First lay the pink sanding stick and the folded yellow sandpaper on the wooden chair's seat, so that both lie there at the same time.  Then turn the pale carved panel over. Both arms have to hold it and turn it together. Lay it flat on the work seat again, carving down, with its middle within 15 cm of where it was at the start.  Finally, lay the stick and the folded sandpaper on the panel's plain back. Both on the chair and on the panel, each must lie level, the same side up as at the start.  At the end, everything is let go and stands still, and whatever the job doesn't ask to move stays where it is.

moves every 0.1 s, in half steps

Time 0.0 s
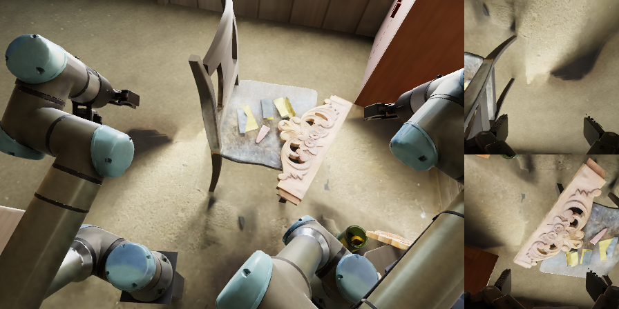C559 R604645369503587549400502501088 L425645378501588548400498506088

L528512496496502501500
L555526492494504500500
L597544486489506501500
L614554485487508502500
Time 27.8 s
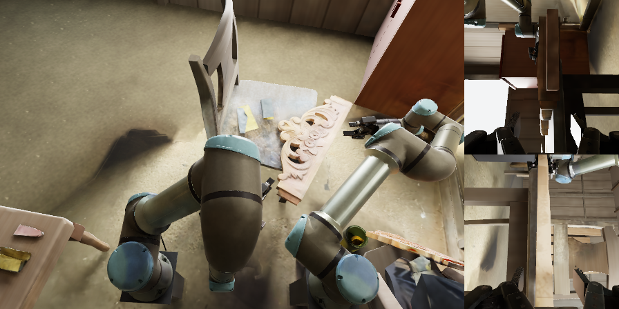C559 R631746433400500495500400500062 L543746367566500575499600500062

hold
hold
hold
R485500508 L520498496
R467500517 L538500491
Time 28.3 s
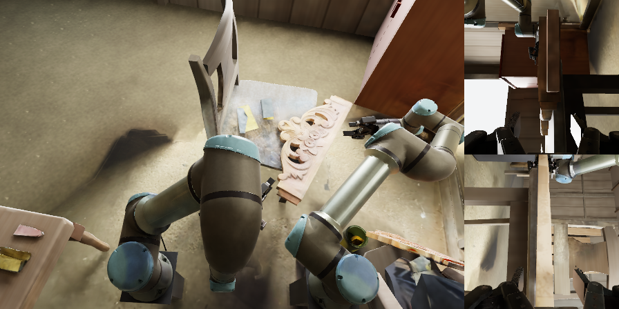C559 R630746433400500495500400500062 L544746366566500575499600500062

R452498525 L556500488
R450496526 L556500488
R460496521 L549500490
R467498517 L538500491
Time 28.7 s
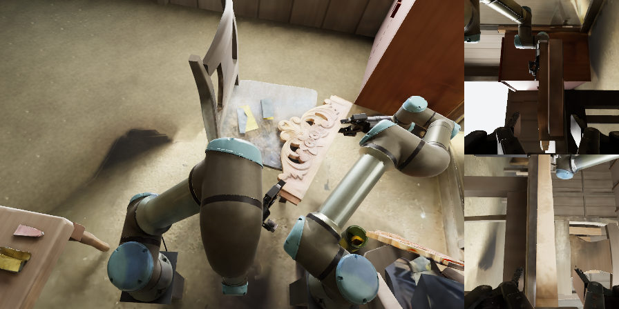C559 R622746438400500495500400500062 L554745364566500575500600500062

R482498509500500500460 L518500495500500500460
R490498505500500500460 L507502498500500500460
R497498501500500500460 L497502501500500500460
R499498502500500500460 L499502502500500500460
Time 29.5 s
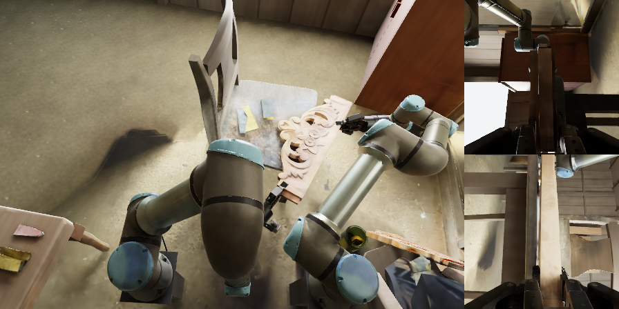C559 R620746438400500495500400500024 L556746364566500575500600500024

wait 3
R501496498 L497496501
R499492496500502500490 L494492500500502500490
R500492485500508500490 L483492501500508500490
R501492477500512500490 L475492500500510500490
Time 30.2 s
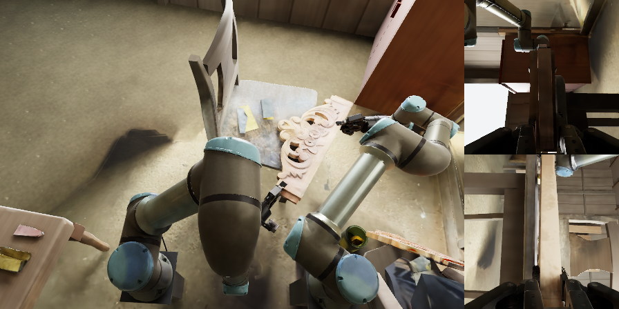C559 R620745437400500498500400500024 L554745364568500573499600500024

R503494463500516500490 L463494503500516500490
R501494456500520500490 L455494503501520498490
R501494444500524500490 L443496507501524498490
R499494437500526500490 L441496509501526498490
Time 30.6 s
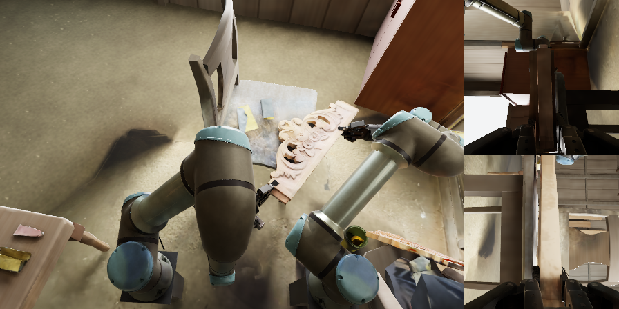C559 R620744429401500511500400500024 L545744365577500564500600500024

R498496432500528500490 L440496513500528500490
R496498432500528500490 L439498514500528500490
R494498433500528500490 L441498515500528500490
R494498433500528500490 L445496516500528500490
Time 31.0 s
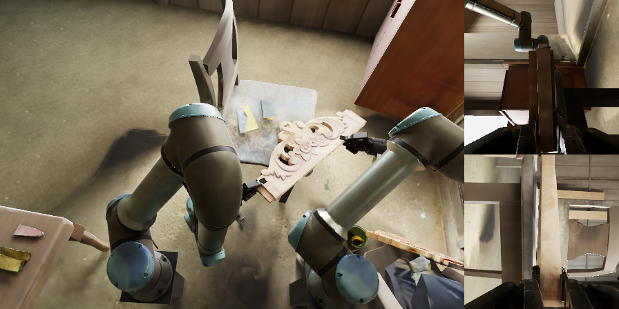C559 R620744417404500528500400500024 L535744367587500549499600500024

R492498431500528500490 L446498519500528500490
R490498430500528500490 L450496520501528498490
R488500431500528500490 L452498521501528498490
R486500431500528500490 L453500523500528500490
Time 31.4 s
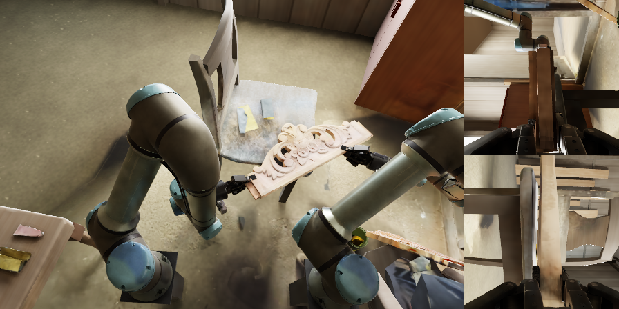C559 R618744404411500545500400500024 L525744370594500533500600500024

R486502431500528500490 L457500524500528500490
R484500430500528500490 L458500527500528500490
R484502436500526500490 L465500525501524498490
R484502443500522500490 L469502524500522500490
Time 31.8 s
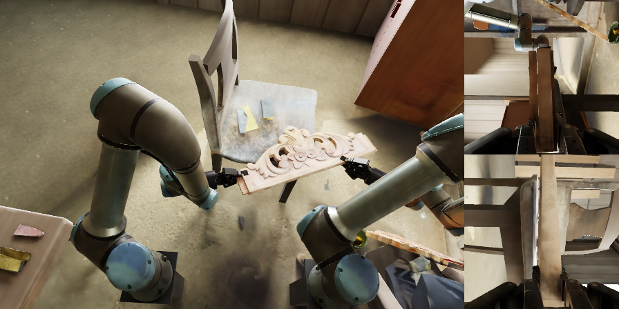C559 R615744392419500559500400500024 L518744374599500517500600500024

R487504456500518500490 L478504516500516500490
R488504465500514500490 L483504516500514500490
R493506481500508500490 L489508507500508500490
R495508488 L494508506
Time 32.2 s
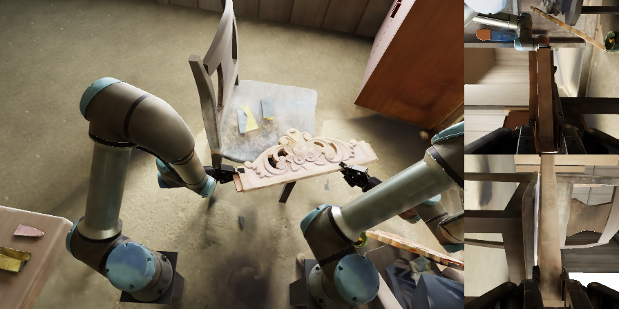C559 R614745387424500565500400500024 L515745377600500509500600500024

R497508497 L497506501
R499506497 L497504501
R500502500500502500538
R500502500500502500538
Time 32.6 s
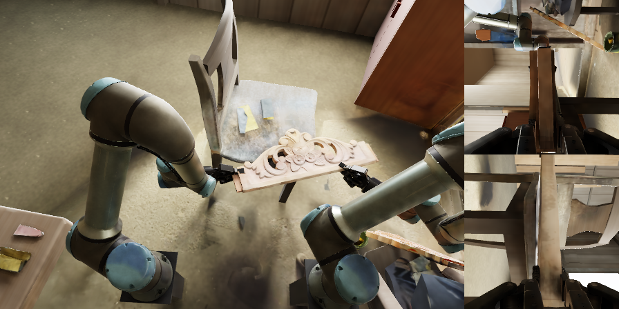C559 R613745386424500565500400500028 L515746377600500509500600500024

R498502499500502500538
R500500500500500500529
R500500500500500500516
hold
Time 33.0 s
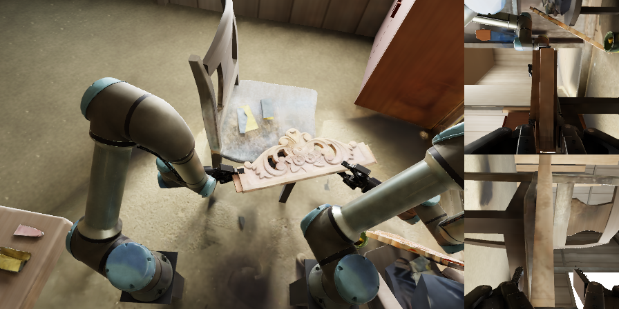C559 R613746387425500566500400500062 L515746377600500509500600500024

hold
hold
R528500496500492500500
R556500494500482500500
R591500491500472500500
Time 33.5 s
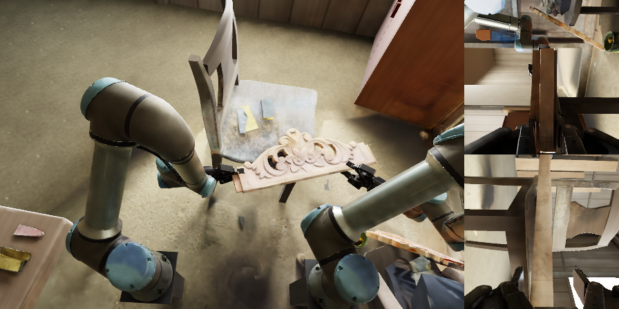C559 R620745386420500560500400500062 L515746377600500509500600500024

R599502491499468502500
R604502495499462502500
R603502499499458502500
R579500510500452500500
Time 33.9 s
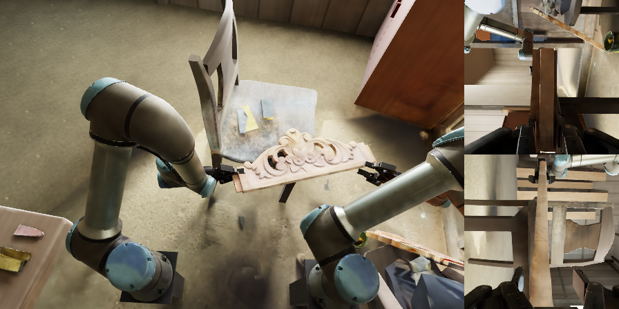C559 R638745385408500540500400500062 L515746377600500509500600500024

R559502518500450500500
R526502531500448500500
R510502535500448500500
R491502541500448500500
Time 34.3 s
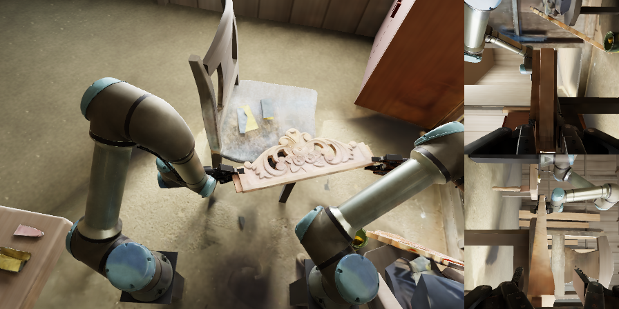C559 R644745391400500509500400500062 L515746377600500509500600500024

R484502543500450500500
R479502546499450502500
R479502546499448502500
R482504543500452500500
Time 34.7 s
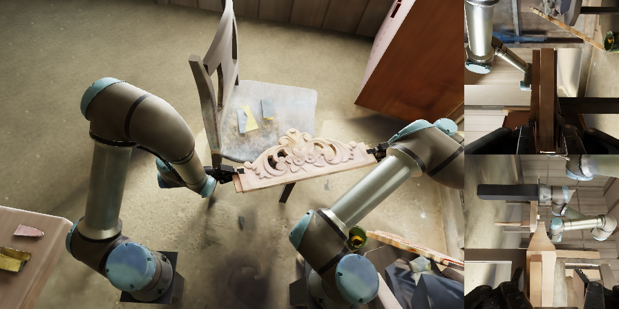C559 R641745399403500477500400500062 L515746377600500509500600500024

R484504539500456500500
R487502527500468500500
R489502522499474502500
R493502510500486500500
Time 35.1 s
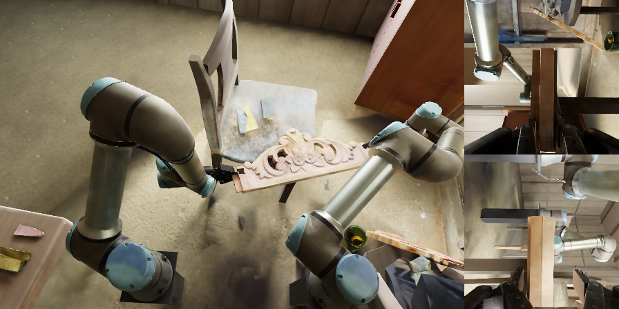C559 R639745404409500458500400500062 L515746377600500509500600500024

R496504505500494500500
R498502499500500500460
R500500500500500500460
R502498501500500500460
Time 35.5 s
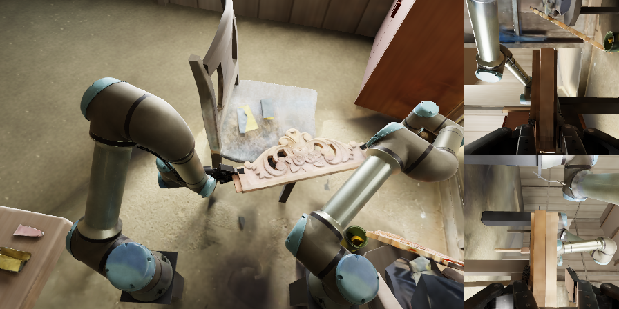C559 R638746404410500457500400500036 L515746377600500509500600500024

R502498501500500500460
R500498500500500500472
R500500500500500500476
R500500500500500500476
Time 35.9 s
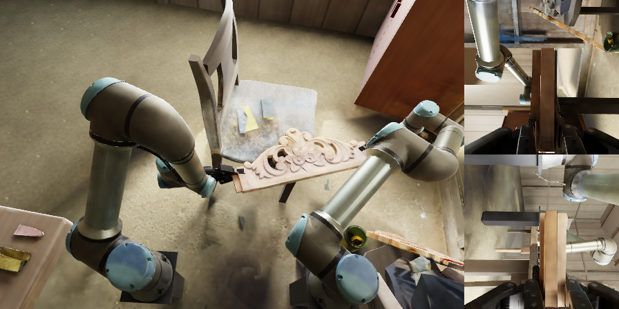C559 R639746404410500457500400500024 L515746377600500509500600500024

R500500500500500500476
hold
R500490500 L502490501
R500480500 L502480501
R499472502508500502490 L502470501508500500490
R499470502513500504490 L501468503516500503490
R499466504525498506490 L501462503527500506490
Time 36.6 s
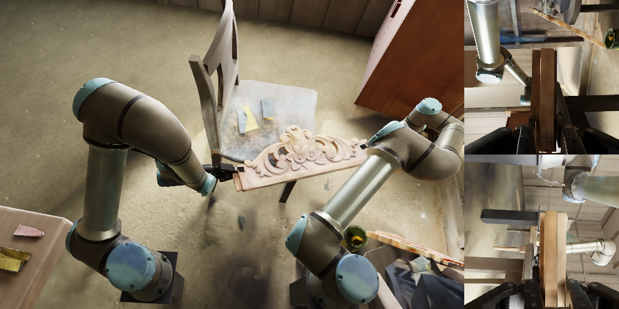C559 R639742404410501457502400494024 L515741377600501509498600506024

R499462504531498508490 L499458502533500508490
R498456506545498512490 L500450500545500512490
R498456508550500514490 L501448503551500512490
R497450510562500515490 L501442503562498515490
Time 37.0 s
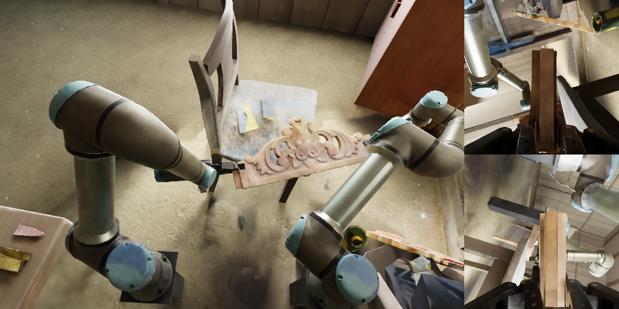C559 R638734405410506457509406468024 L515733377599506510491594533024

R499450510568500517490 L502442501568498517490
R498450512576498519490 L502440501576498519490
R498454512578498520490 L502446501578500520490
R498458514579498521490 L502452501578500520490
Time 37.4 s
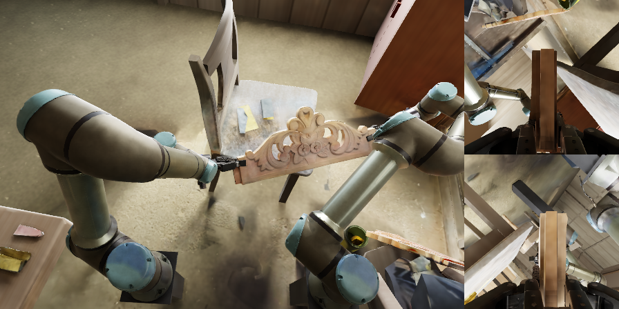C559 R638726407409514461520432430024 L515723377598512515481568571024

R498464514579500521490 L502456501578498520490
R497472516578500520490 L502466501578498520490
R497478518578500520490 L502472501579498523490
R496486520578498520490 L502484501579500523490
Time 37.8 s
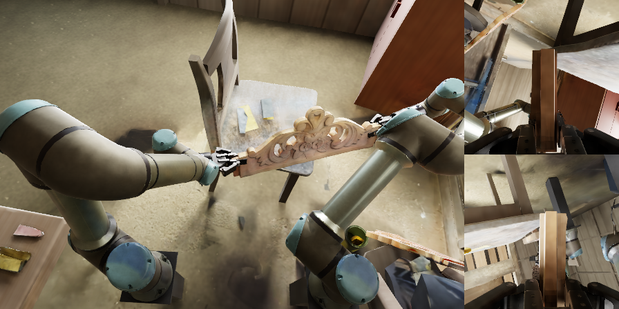C559 R637721410407519469526476407024 L515717378596516523474524593024

R496492520577498522490 L503488503577498522490
R498500520577498522490 L503502505578500520490
R498504520579498523490 L503506505577498522490
R497514522579498523490 L502518507577500522490
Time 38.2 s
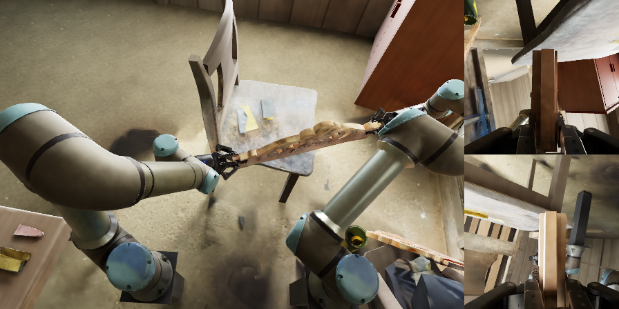C559 R637721414404519477527526407024 L515718379594515532473474593024

R495520522577498522490 L503524505577498522490
R497532524577500522490 L501532509577498522490
R495536524577500522490 L501538509577498522490
R497546524576500524490 L501546511576498524490
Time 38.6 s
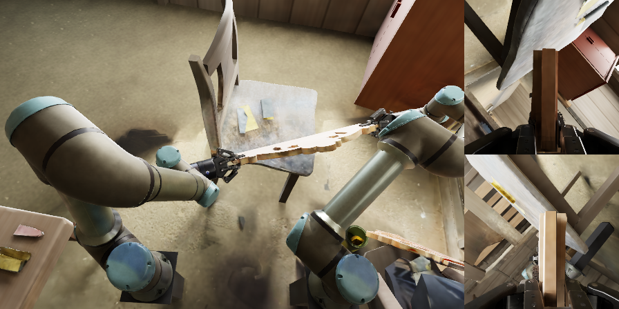C559 R636726418402515485521570431024 L516724380591511539479430569024

R497548524576498524490 L501554511576500524490
R497552522573498523490 L501556511574500523490
R495552522571498522490 L501558511571500522490
R497548518559498518490 L501554509559498518490
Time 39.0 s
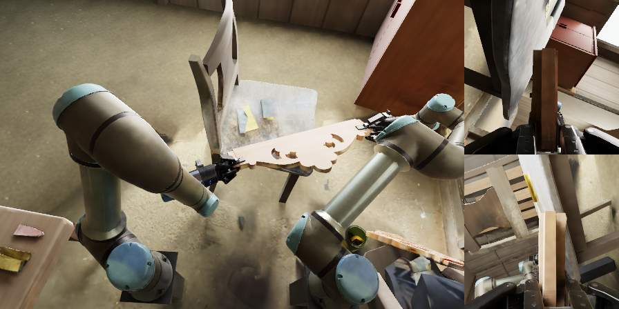C559 R636735422401506489509595470024 L516733382590505543491405530024

R497546516553498517490 L501552509552498516490
R496540511540500513490 L500544506540498513490
R497538510534500511490 L501540504534500511490
R498530506523500507490 L501530504523500507490
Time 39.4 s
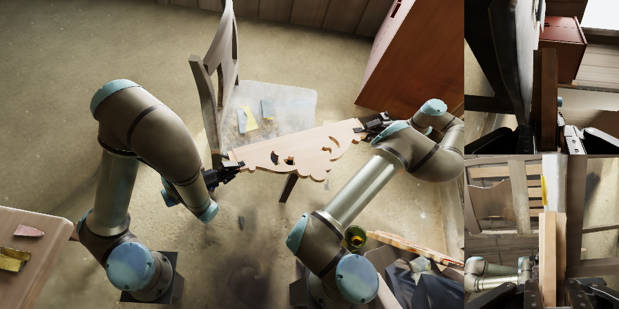C559 R635741424401501490502600495024 L516741383589501545498400505024

R498526506517498505490 L501526503517500505490
R497522501508500502490 L500518500508500502490
R497520501 L500516500
R499514497 L502510501
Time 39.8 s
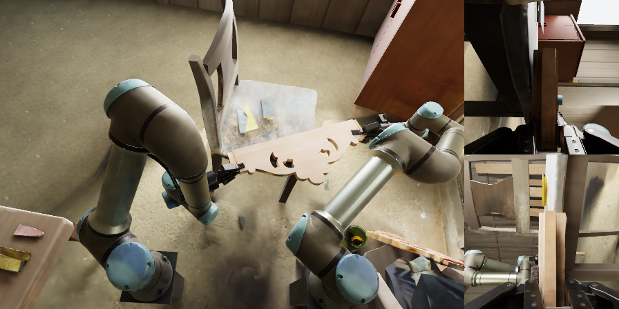C559 R635745425401500490500600500024 L516745384589500545500400500024

R499504502 L502504501
R498504499499498502538 L502500501500500500538
R500502500499498502538 L502498501501500498538
R498502499500500500538 L502498501500500500538
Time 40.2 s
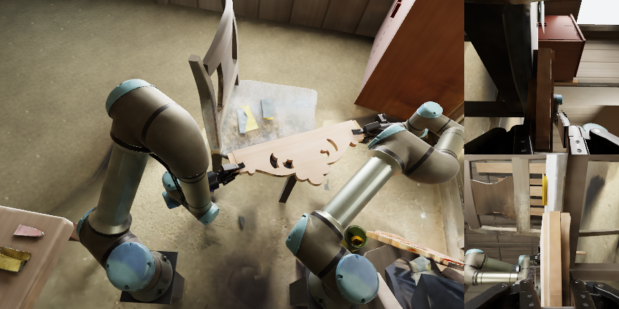C559 R635745425401500489500600500039 L516745384589500545500400500040

R500502500500500500529 L500498500500500500529
R500500500500500500516 L501500498500500500516
L500500500
R498504499
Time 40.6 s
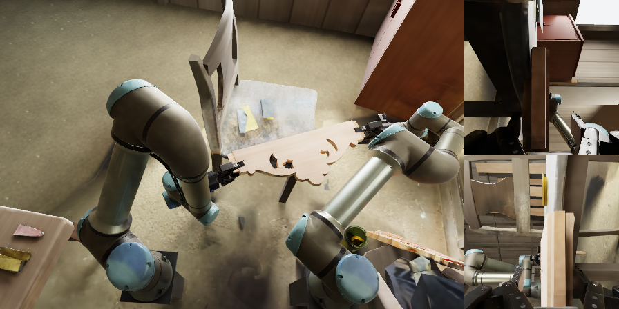C559 R635745425401500489500600500062 L516745384589499545499400500062

hold
hold
hold
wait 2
R510500487 L470500497
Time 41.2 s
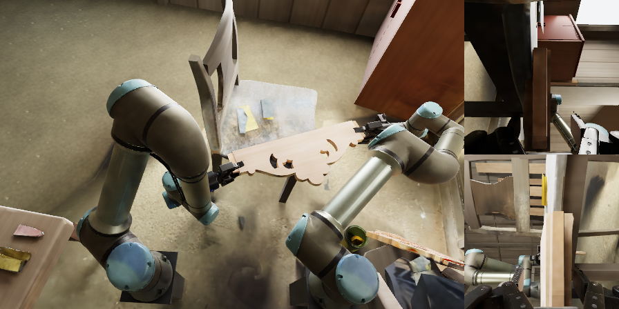C559 R635745425401500489500600500062 L515745384589499545499400500062

R521500473 L437500495
R536500451 L395500480491502501500
R543494442 L378500468481506500500
R548494433 L386492435455510496500
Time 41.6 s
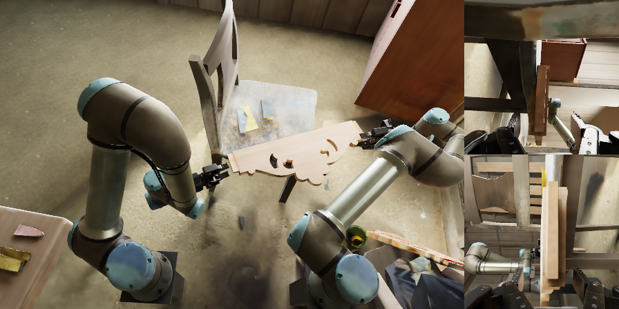C559 R641746416401499489499600500062 L498745380590503543500400508062

R549492431 L408484413437514493500
R542484427 L431472393423514491500
R534476425 L437464394422512488500
R525470426 L427458410423500486500
